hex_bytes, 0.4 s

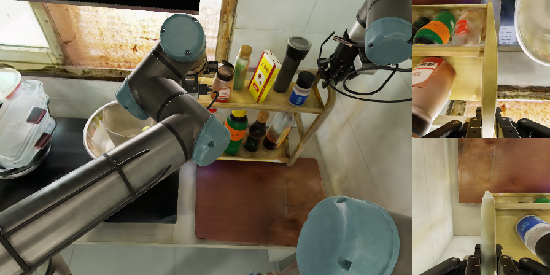R 390 505 554, 4 99 13, -100 3 2, 19. L 1 505 569, 7 79 61, -100 7 2, 17. Camera 919, 6 82 57, 100 -7 0

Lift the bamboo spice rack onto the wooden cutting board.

91D7EE7D3800800800FF68E77F0748800800800FF6
